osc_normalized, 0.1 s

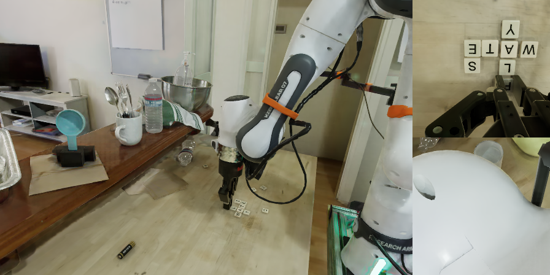R 403 -22 14, 0 0 -100, 0 100 0, 17. Camera 223 634 518, 35 -86 -38, -92 -39 5

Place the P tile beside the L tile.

[0.000, 0.000, 0.000, 0.000, 0.000, 0.000, 0.93]
